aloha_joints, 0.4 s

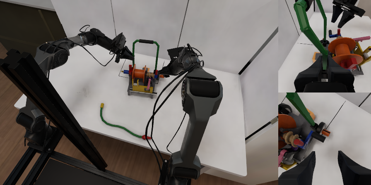R joints 10 113 -82 19 40 -36, 455 -176 128, 34 28 -90, 57 -82 -4, 49. L joints -10 134 -108 -65 64 102, 485 35 160, 10 -86 -50, -99 -12 2, 10. Camera -159 -195 799, 55 16 -82, 29 -96 0
[-0.173, 2.335, -1.890, -1.139, 1.119, 1.777, 0.10, 0.180, 1.971, -1.437, 0.324, 0.706, -0.622, 0.49]

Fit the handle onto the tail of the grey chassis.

[-0.168, 2.352, -1.876, -1.153, 1.109, 1.814, 0.00, 0.180, 1.971, -1.437, 0.324, 0.706, -0.622, 0.50]
